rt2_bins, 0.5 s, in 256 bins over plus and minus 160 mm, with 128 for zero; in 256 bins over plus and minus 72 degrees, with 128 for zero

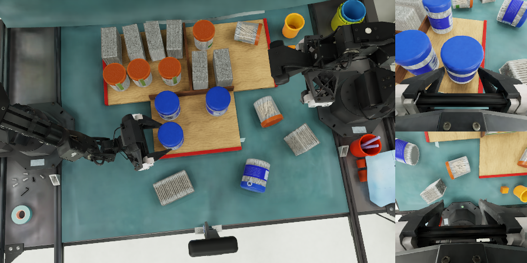R 6 -258 229, 1 7 -100, 100 -2 0, 67. L -55 102 57, 15 -83 -53, -98 -18 1, 66. Camera -236 12 930, 21 -1 -98, -10 -99 -1

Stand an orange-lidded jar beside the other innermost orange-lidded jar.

0 150 130 122 136 139 75 0 124 172 163 133 129 127 0
